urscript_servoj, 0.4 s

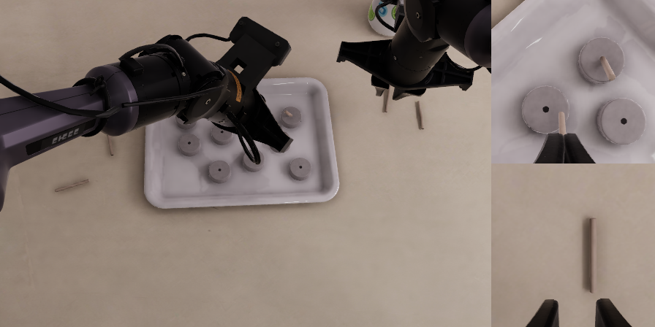R joints 17 124 -85 -4 49 29, 428 -196 60, 18 -2 -98, -20 -98 -2, 16. L joints -43 117 -79 5 28 -4, 374 -9 68, 37 -30 -88, -64 -77 0, 3. Camera 6 -1 696, 42 -1 -91, 4 -100 3
servoj([0.2944, 2.1662, -1.4775, -0.0691, 0.8627, 0.5056]) # right
rq_move(214) # right
servoj([-0.7559, 2.0429, -1.3711, 0.0790, 0.4898, -0.0727]) # left
rq_move(248) # left

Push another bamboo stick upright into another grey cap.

servoj([0.2936, 2.2098, -1.4911, -0.0913, 0.8878, 0.5443]) # right
rq_move(212) # right
servoj([-0.7576, 2.0438, -1.3652, 0.0971, 0.4788, -0.0995]) # left
rq_move(255) # left
